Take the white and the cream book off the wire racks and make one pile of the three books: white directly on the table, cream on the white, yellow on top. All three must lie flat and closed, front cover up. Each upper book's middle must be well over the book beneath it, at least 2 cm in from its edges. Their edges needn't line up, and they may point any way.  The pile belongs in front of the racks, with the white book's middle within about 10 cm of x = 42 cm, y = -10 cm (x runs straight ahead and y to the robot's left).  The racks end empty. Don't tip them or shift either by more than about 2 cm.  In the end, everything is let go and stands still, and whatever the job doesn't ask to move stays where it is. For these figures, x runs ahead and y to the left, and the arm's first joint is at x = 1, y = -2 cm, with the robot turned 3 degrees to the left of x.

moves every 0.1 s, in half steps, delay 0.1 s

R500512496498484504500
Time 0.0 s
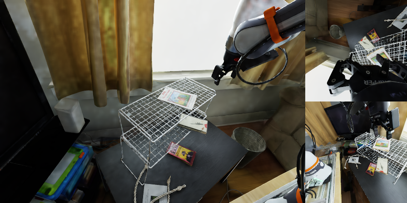C538 R587581397516596523410523463088e610469279

R501522490497470508500
R503534486495456512500
R506540480495450512500
R506542478495448514500
R502540478495446514500
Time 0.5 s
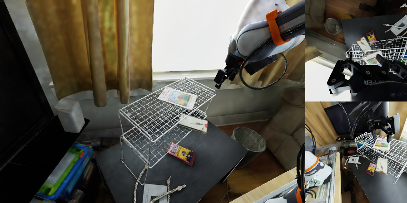C538 R588586396506597522420518442088e612469280

R502538478495446514500
R502538480495446514500
R502538482497446514500
R502538482497446514500
R502540482497446514500
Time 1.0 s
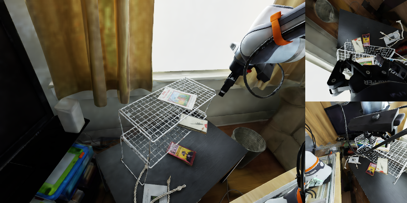C538 R588592393492598518440510420088e615470282

R502540482497446514500
R501540484497446512500
R501538484497446512500
R501538484495446512500
R502538482495446514500
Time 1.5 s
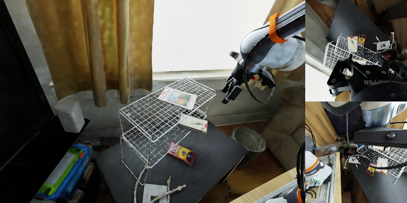C538 R589600389479597509473503404088e616470288

R501536486493446513500
R503534488493448513500
R501536492495454514500
R501542494495460514500
R499552494495474512500
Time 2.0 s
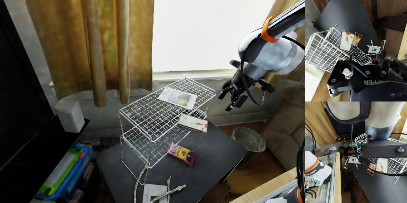C538 R589607385471596499500499400088e613471294

R499560494495484512500
R497570494495500512491
R495578494495512512491
R494586496495526510487
R496594498497536508495
